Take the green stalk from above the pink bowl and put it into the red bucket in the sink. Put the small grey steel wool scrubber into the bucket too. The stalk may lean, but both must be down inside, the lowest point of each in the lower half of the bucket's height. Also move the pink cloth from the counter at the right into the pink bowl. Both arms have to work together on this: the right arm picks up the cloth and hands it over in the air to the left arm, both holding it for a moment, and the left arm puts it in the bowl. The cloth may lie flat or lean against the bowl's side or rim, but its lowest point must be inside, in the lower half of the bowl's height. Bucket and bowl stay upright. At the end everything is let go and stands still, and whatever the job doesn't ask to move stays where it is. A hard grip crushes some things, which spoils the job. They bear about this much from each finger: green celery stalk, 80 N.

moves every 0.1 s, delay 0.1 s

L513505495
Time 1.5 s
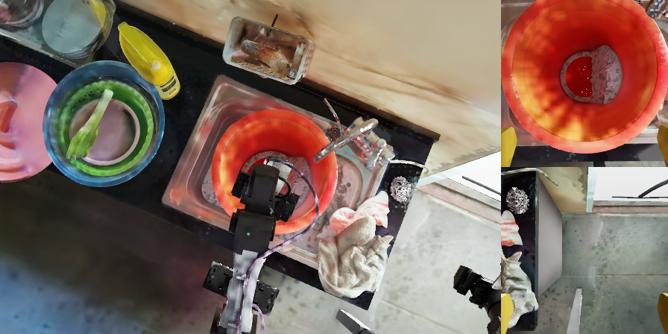C582 R638797225518589543592499462093 L513799279517589543592501460093

L527509491500499500500
L537513487500497500500
L526507490502495499500
L522505492504492499500
L524505492505491498500
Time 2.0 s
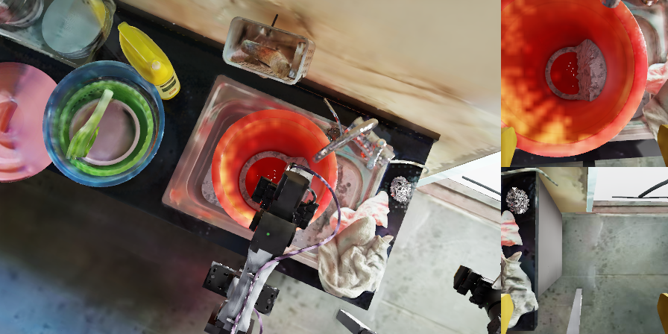C582 R638797225518589543592499462093 L525804274518591538590501456093

L533508489504492498500
L524505494504492498500
L523505496504490498500
L526507496504490499500
L534512492503491500500
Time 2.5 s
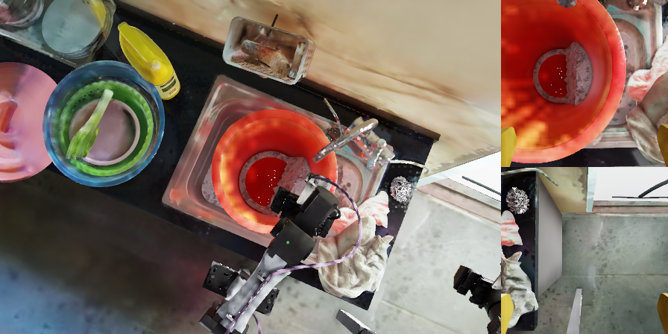C582 R638797225518589543592499462093 L537807269518589541591501459093

L526512496502492500500
L525513499502491500500
L528513499502491500500
L535515496502492500500
L528512498502493499500
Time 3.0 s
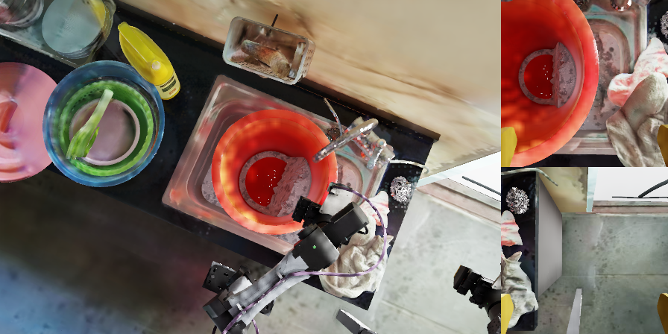C582 R638797225518589543592499462093 L550812265516589542592501462093

L528510503503492499500
L531509506504492498500
L538512507504493499500
L533506506504495498500
L533502510505494497500
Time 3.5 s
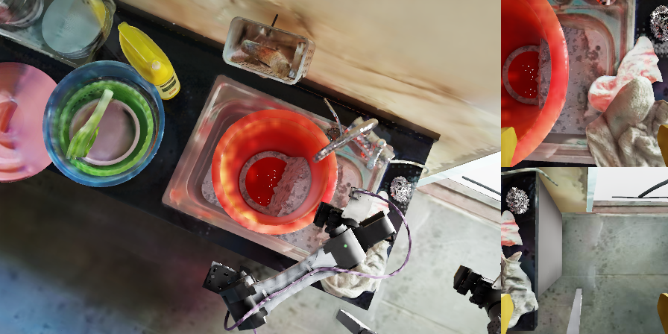C582 R638797225518589543592499462093 L563820263512590541594503465093

L535501513505494496500
L541505514505494497500
L532506511504495498500
L532507511503495498500
L534506512504495498500
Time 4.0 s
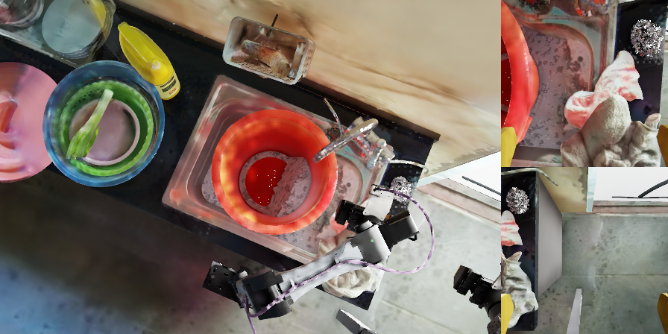C582 R638797225518589543592499462093 L577825265512590542595502469093

L542507513504495498500
L532507510504496499500
L531509509503496500500
L532508511503495500500
L539510512503495500500
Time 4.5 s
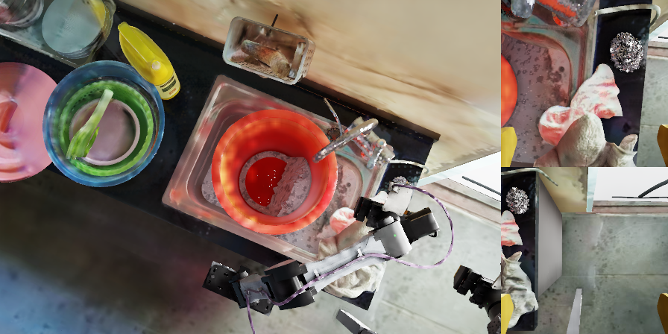C582 R638797225518589543592499462093 L591830269513589544596501471093

L527511508502496502500
L520518507502496503500
L519520509502496504500
L525524512502495504500
L519521509502496504500
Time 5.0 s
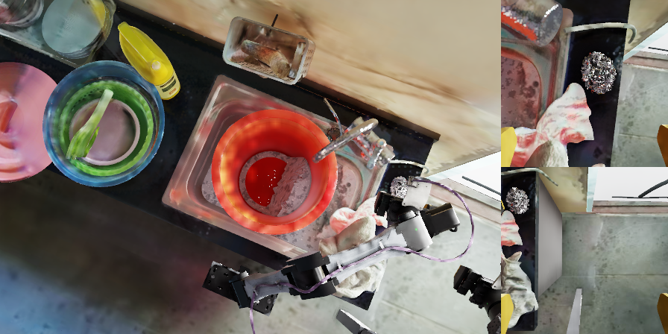C582 R638797225518589543592499462093 L605835273514588546597497474093

L510528508501497505500
L504532510501498505500
L505536514501498504500
L506534513502498503500
L504534514502498503500
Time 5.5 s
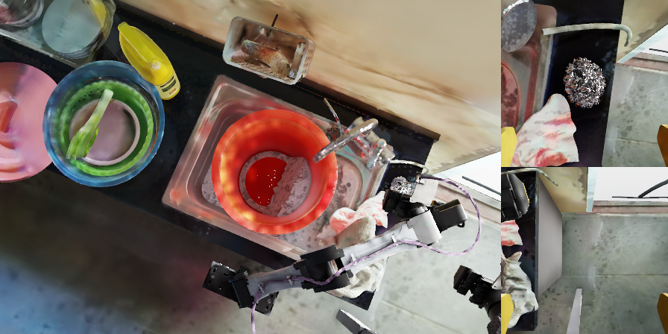C582 R638797225518589543592499462093 L612845275513588545597499475093

L500532514502498503500
L498531515502498503500
L496530515502499504500
L496527515501499504500
L496524513501499504500
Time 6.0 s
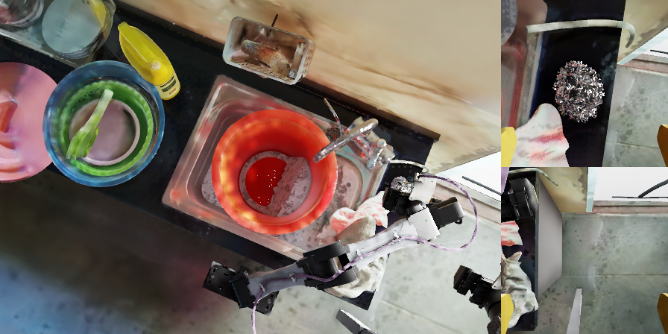C582 R638797225518589543592499462093 L614853277513588546597498476093

L496522512501499504500
L495522510501499504500
L494523509501499504500
L493524510501499504500
L493521509501499504500
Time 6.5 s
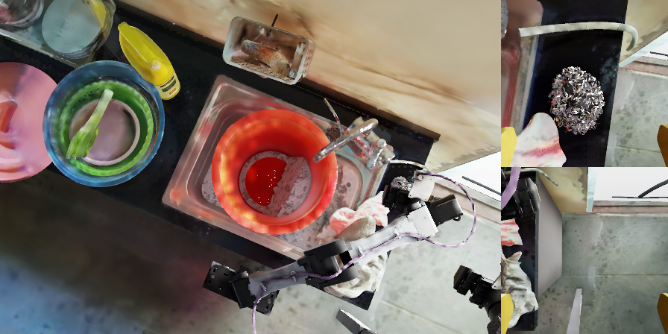C582 R638797225518589543592499462093 L614856279513588546597498476093

L494518509501499504500
L494515508501499504500
L493515507500499505500
L493515507500499505500
L493514507500499505500
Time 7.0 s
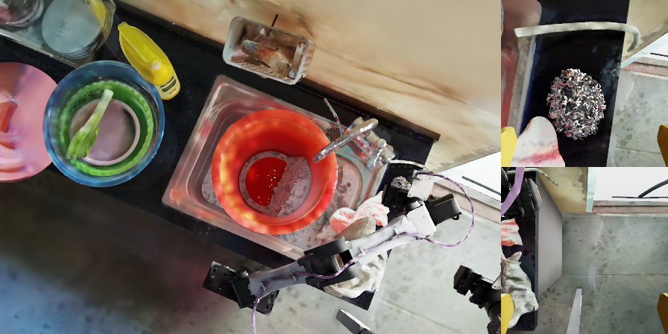C582 R638797225518589543592499462093 L615858280514588546597498476093

L493512506500499505500
L493511507501499504500
L493510507501499504500
L493510507501499504500
L493510507501499504500
L493510507501499504500
L493510507501499504500
L493510506501499504500
L495508504500500503500
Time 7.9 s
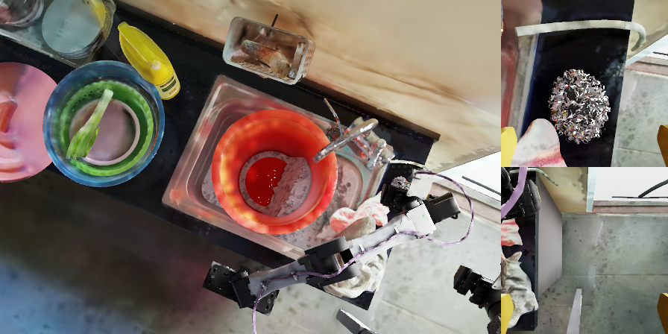C582 R638797225518589543592499462093 L614860281512588546597499476093

L496505502
L498502500
L498502500
L498502500
L498502500
L498502500
L498502499
L498502500
L498502500
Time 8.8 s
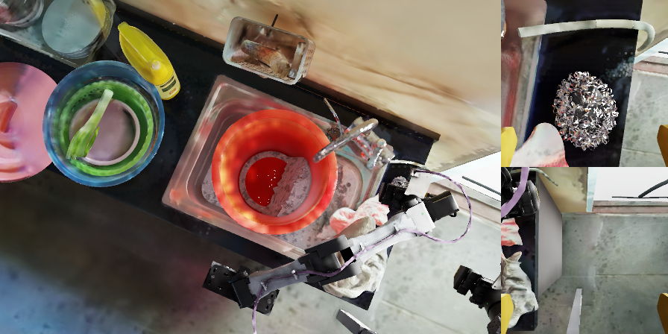C582 R638797225518589543592499462093 L613861281511588546597501476093

L499501500
hold
L500510502
L501517504
L501520505
L501522505
L501518504
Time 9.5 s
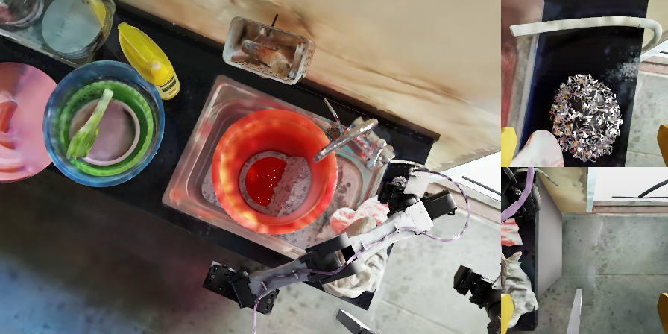C582 R638797225518589543592499462093 L613865283510588546597501476093

L502514503
L502509502
L502509502
L501510502
L500512502
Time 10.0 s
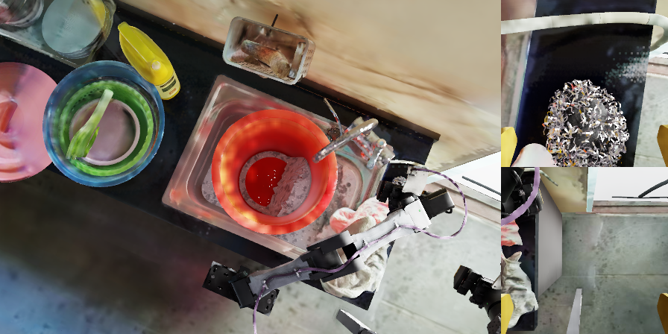C582 R638797225518589543592499462093 L614869284510588547597501476093

L500513502
L500512501
L500509500500500501460
L500505499500500501460
L500504499500500501460
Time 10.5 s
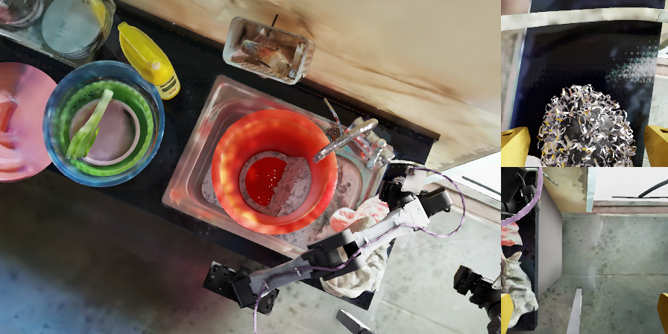C582 R638797225518589543592499462093 L614872285510588547597501477064

L500503499500500500460
L500502499500500500460
L500502499500500500470
L500502499500500500470
L500502499500500500470
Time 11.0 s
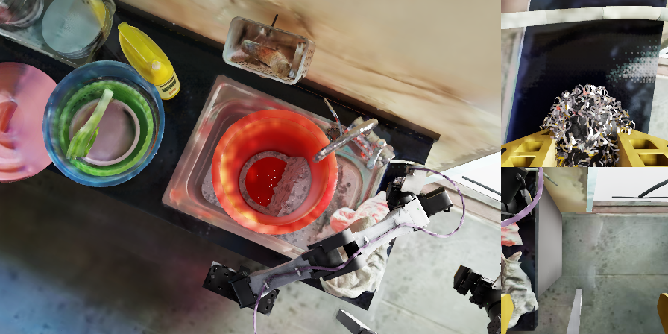C582 R638797225518589543592499462093 L614872285510588547597501477030

L500502499
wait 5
L498478492
L496455485
L494433478
L493411474
L497416478
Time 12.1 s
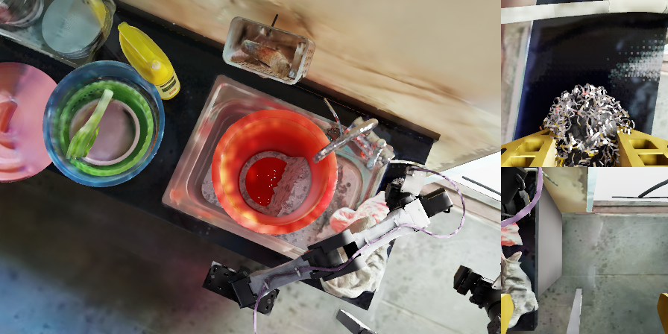C582 R638797225518589543592499462093 L612870283507589546597504477030

L498431485502499496490
L488433483
L479428477
L481434480
L475433479501500497490
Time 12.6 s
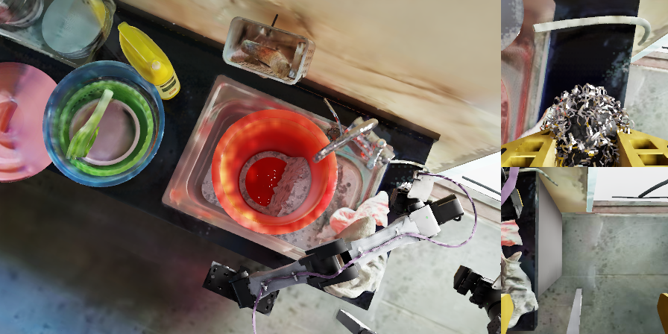C582 R638797225518589543592499462093 L611853278507589545597504476030

L467441479501502496490
L456450478500503498490
L467460483500503498490
L469467485499504497490
L466474485499505497490
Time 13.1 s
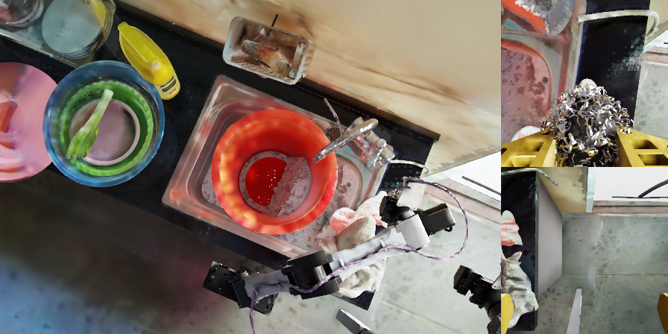C582 R638797225518589543592499462093 L599840272508589545597505475030

L458478482498506498490
L471473488499505494490
L474470490499505492490
L472473489499506492490
L463477486497506493490
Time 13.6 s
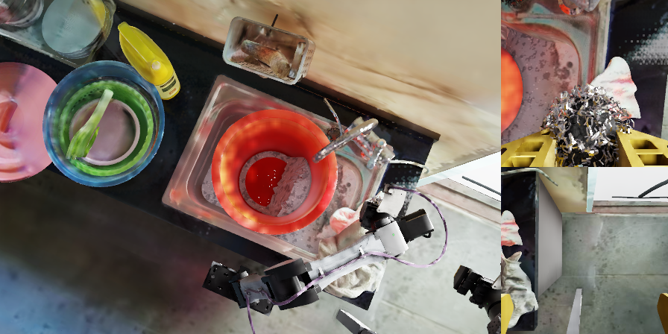C582 R638797225518589543592499462093 L584838267506590544595508470030

L472477488498505493490
L473477490498505493490
L471479489498506493490
L461482487497507495490
L470481489498506494490
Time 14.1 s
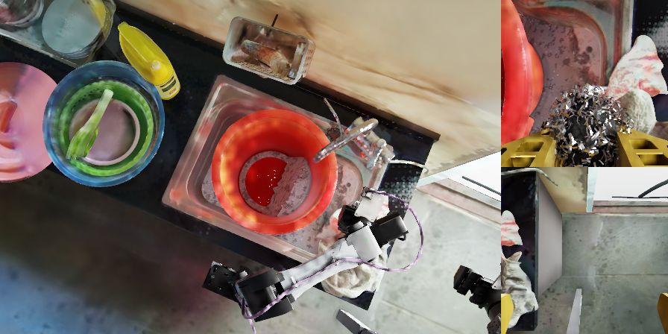C582 R638797225518589543592499462093 L570836264508591541594507466030

L471481494498504494490
L469485497497503495490
L460488499496502496490
L469487497497503495490
L470487499497503496490
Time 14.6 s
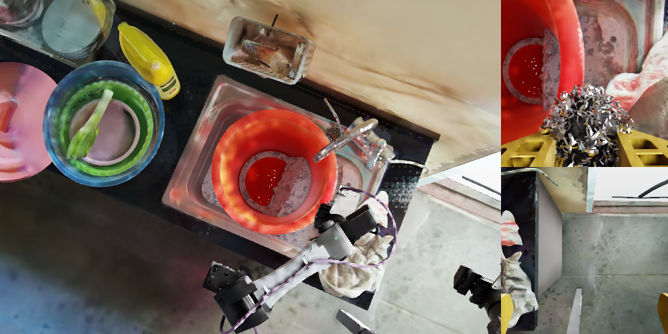C582 R638797225518589543592499462093 L555834266509591540594506466030

L468490501496502496490
L461492505495501497490
L469492501496502497490
L471491499496503497490
L469493498495503497490
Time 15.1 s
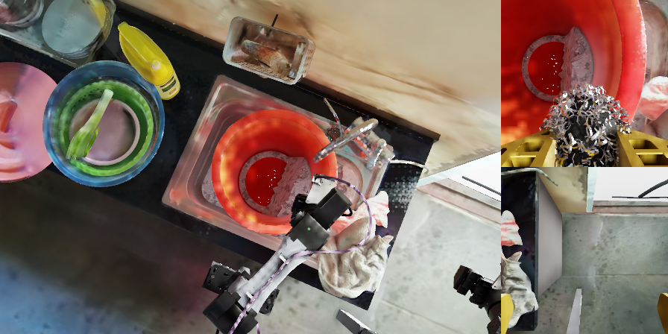C582 R638797225518589543592499462093 L541833272508592538595505470030

L461493502495502498490
L470492498495503498490
L473493496495504497490
L472493497495504497490
L464493501495502497490
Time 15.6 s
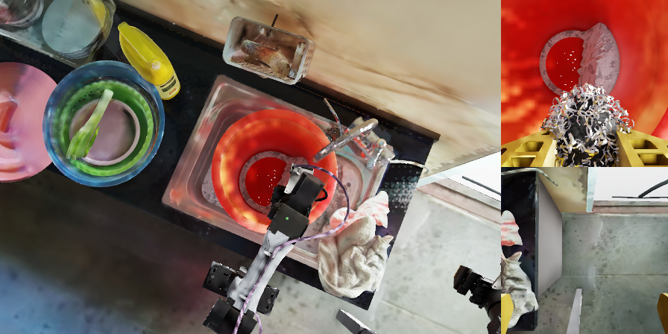C582 R638797225518589543592499462093 L527833278505593535596505473030

L474493497496503497490
L480501498496504496490
L482509500496504496490
L476516505495502496490
L486512505497502496490
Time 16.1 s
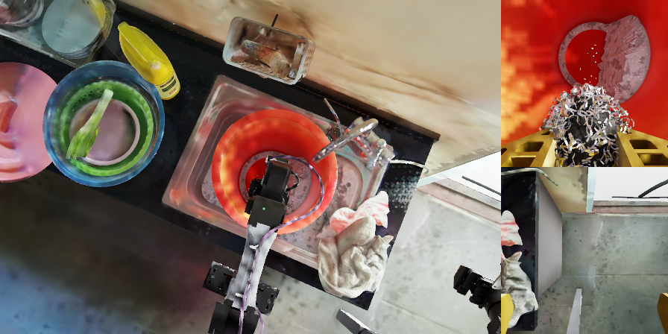C582 R638797225518589543592499462093 L512836281502595530597505477030

L500518508500503495490
L509524509501504494490
L509534511501502494490
L508524511502501494490
L510523513504500494490
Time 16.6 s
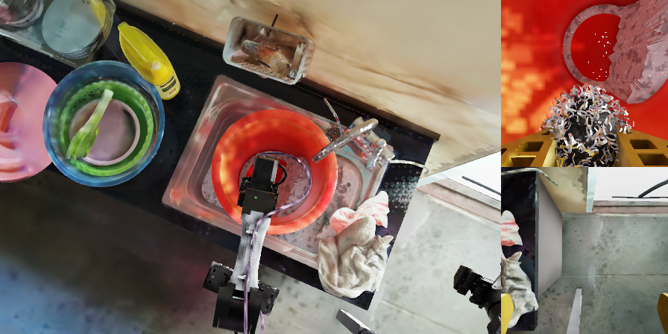C582 R638797225518589543592499462093 L508849282500597524597505477030

L512523516505500494490
L513532515503500494490
L512524512503500494490
L513523513504499494490
L514524515505498494490
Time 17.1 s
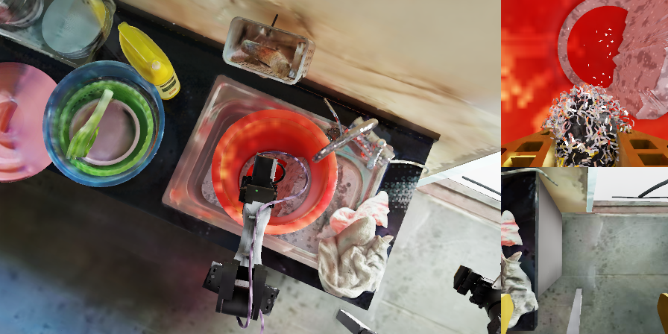C582 R638797225518589543592499462093 L508863285500598522597505477030

L515533515503498494490
L513526511503498495490
L513525512502498495490
L513525513502498495490
L513534512500498496490
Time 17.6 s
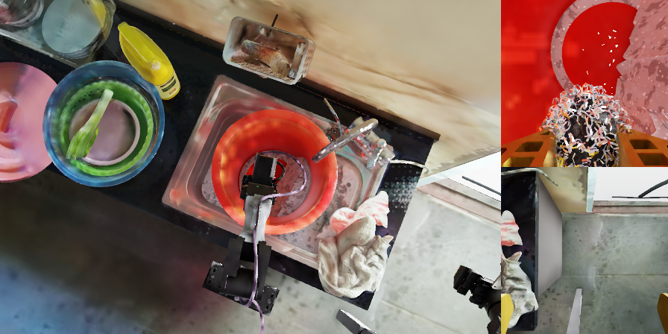C582 R638797225518589543592499462093 L509877287500598521598505480030

L513526508500498496490
L512526506499498496490
L512527507499498496490
L511533506497498497490
L511526506498498497490
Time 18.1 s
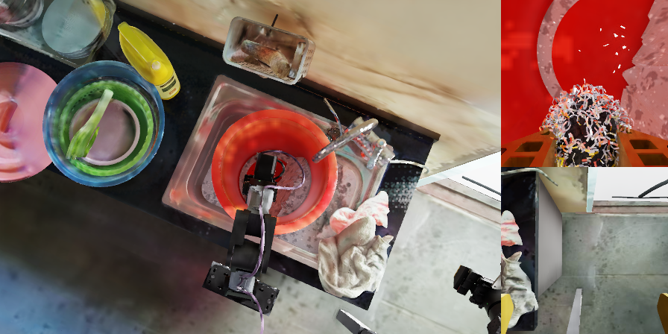C582 R638797225518589543592499462093 L509893287498599515598504482030

L512519509500498496490
L513513515502498496490
L513513515502498496490
L513511514501498496490
L512508513501499496490
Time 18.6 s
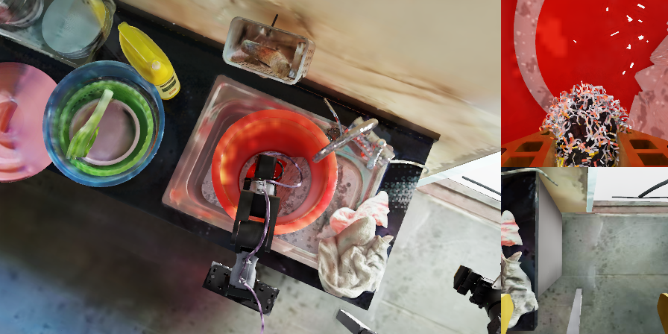C582 R638797225518589543592499462093 L509904286497600509599504484030

L512505513501499496490
L512503512501499496490
L512503510501499496490
L512503509501499496490
L511504509500499496490
